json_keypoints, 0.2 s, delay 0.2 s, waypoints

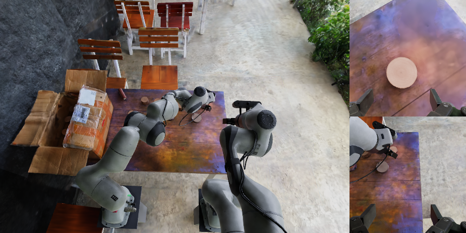R 350 -345 385, 46 -1 -89, 0 -100 1, 88. L 665 -230 36, 29 -19 -94, -53 -85 0, 88. Camera -149 -35 1277, 50 1 -86, 4 -100 1
{"right": {"points": [295.0, -343.9, 491.9, 349.9, -290.8, 384.8, 349.7, -398.5, 385.5]}, "left": {"points": [629.6, -207.5, 148.1, 636.1, -275.3, 35.6, 693.6, -184.1, 35.6]}}

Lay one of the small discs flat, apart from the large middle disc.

{"left": {"points": [643.9, -215.1, 143.3, 650.9, -282.7, 30.6, 707.5, -190.9, 30.7]}}
